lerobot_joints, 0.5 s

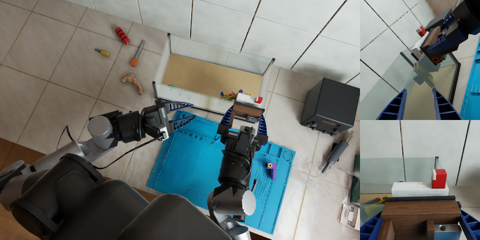R joints -17 -19 42 -114 -151 -40 135, 473 29 136, 89 40 -19, 41 -91 1, 88. L joints 23 36 -6 -122 130 18 -129, 368 169 139, 82 -56 -4, -47 -65 -60, 33. Camera 127 12 1055, 21 17 -96, 64 -77 0
{"right_j1.pos": -16.7, "right_j2.pos": -19.1, "right_j3.pos": 42.0, "right_j4.pos": -113.8, "right_j5.pos": -151.4, "right_j6.pos": -39.5, "right_j7.pos": 135.1, "right_grip.pos": 86, "left_j1.pos": 23.4, "left_j2.pos": 35.9, "left_j3.pos": -6.0, "left_j4.pos": -121.8, "left_j5.pos": 129.7, "left_j6.pos": 18.2, "left_j7.pos": -128.6, "left_grip.pos": 32}

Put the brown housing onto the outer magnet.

{"right_j1.pos": -16.2, "right_j2.pos": -18.6, "right_j3.pos": 41.9, "right_j4.pos": -112.7, "right_j5.pos": -150.1, "right_j6.pos": -38.2, "right_j7.pos": 135.6, "right_grip.pos": 46, "left_j1.pos": 23.4, "left_j2.pos": 35.9, "left_j3.pos": -6.0, "left_j4.pos": -121.8, "left_j5.pos": 129.7, "left_j6.pos": 18.2, "left_j7.pos": -128.6, "left_grip.pos": 32}
